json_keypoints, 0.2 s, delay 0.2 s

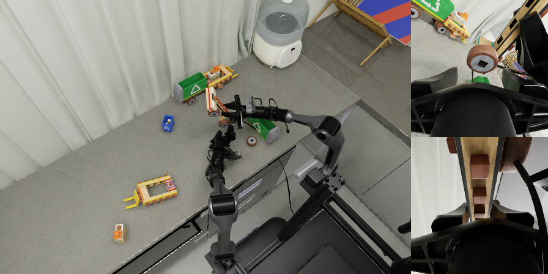R 449 -30 271, 51 85 10, -84 53 -16, 31. L 407 -13 174, 65 -75 -12, -40 -47 79, 72. Camera -135 486 1302, 43 -30 -85, -58 -81 0
{"right": {"points": [387.3, -131.7, 258.3, 470.6, -43.0, 274.8, 427.6, -16.1, 266.8]}, "left": {"points": [329.1, 77.1, 187.7, 388.2, -34.8, 210.2, 425.3, 8.2, 137.5]}}

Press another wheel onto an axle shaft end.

{"right": {"points": [388.5, -134.5, 257.3, 458.9, -37.7, 270.9, 442.2, -27.2, 267.8]}, "left": {"points": [328.7, 78.1, 188.9, 388.2, -33.4, 213.0, 425.7, 9.4, 139.6]}}
